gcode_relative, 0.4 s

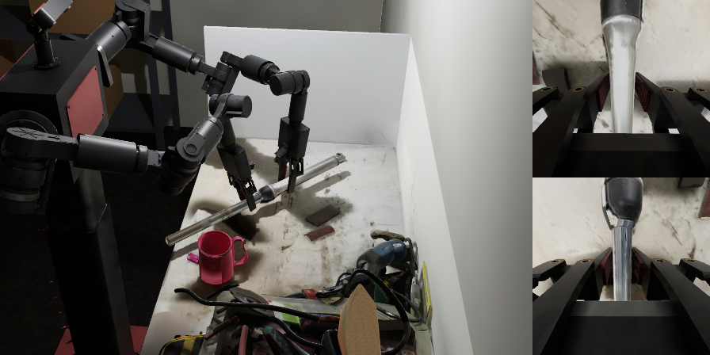R 443 77 56, 21 8 -97, 69 -72 9, 28. L 549 179 59, -10 -5 -99, -68 73 3, 38. Camera 660 -1506 1269, -8 81 -57, 99 10 0

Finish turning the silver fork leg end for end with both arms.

T1 G91 G1 X-0.6 Y0.8 Z-9.6 A-0.1 B0.3 C-0.8 S0.0
T2 G91 G1 X1.6 Y-1.9 Z-11.0 A-0.4 B0.2 C-0.6 S0.0
